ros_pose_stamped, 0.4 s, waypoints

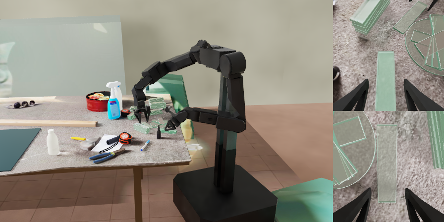R 424 -207 19, -7 31 -95, 97 24 1, 53. L 318 -13 32, 57 -43 -70, -61 -79 -1, 53. Camera 927 1698 809, -31 -89 -34, -94 33 0
right_pose: {position: {x: 0.4238, y: -0.2066, z: 0.0186}, orientation: {x: -0.609, y: -0.777, z: -0.102, w: 0.122}}
right_gripper: {position: 0.0529}
left_pose: {position: {x: 0.3178, y: -0.0131, z: 0.0316}, orientation: {x: 0.872, y: -0.301, z: 0.366, w: 0.121}}
left_gripper: {position: 0.0535}

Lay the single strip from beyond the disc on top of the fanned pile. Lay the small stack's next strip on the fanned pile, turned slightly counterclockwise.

right_pose: {position: {x: 0.4231, y: -0.2055, z: 0.0168}, orientation: {x: -0.609, y: -0.777, z: -0.101, w: 0.124}}
right_gripper: {position: 0.0545}
left_pose: {position: {x: 0.3178, y: -0.0122, z: 0.0293}, orientation: {x: 0.872, y: -0.303, z: 0.364, w: 0.119}}
left_gripper: {position: 0.0542}
